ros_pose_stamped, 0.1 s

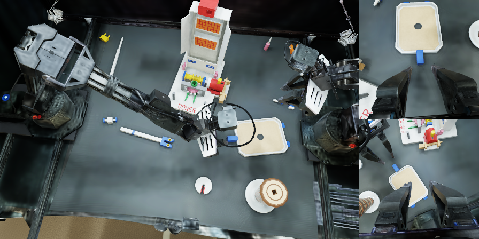R 34 -235 210, 18 50 -85, 94 -34 0, 32. L -47 -104 54, 14 -70 -70, -98 -20 0, 35. Camera -305 21 802, 38 2 -93, 9 -100 1
right_pose: {position: {x: 0.0336, y: -0.2350, z: 0.2096}, orientation: {x: -0.787, y: -0.552, z: -0.225, w: 0.158}}
right_gripper: {position: 0.0317}
left_pose: {position: {x: -0.0474, y: -0.1037, z: 0.0537}, orientation: {x: 0.715, y: -0.584, z: 0.297, w: 0.245}}
left_gripper: {position: 0.0348}

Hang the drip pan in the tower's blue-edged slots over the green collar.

right_pose: {position: {x: 0.0336, y: -0.2350, z: 0.2096}, orientation: {x: -0.787, y: -0.552, z: -0.225, w: 0.159}}
right_gripper: {position: 0.0319}
left_pose: {position: {x: -0.0429, y: -0.1190, z: 0.0342}, orientation: {x: 0.716, y: -0.583, z: 0.293, w: 0.246}}
left_gripper: {position: 0.0399}
